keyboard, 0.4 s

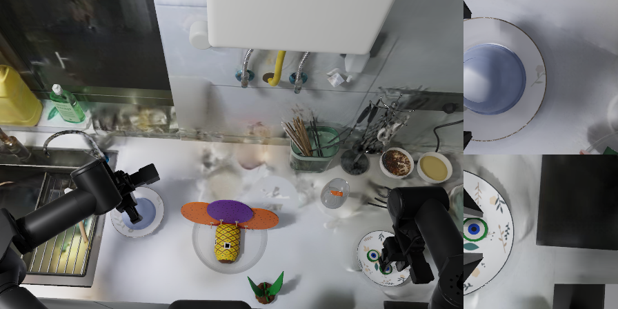R 504 1176 225, 3 95 -32, -100 2 -4, 39. L -283 1171 409, 12 99 6, 46 0 -89, 107. Camera 1252, 2 89 45, 100 -2 0

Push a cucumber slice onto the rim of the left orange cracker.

R> d8 f2 s4 k3 e3 j1
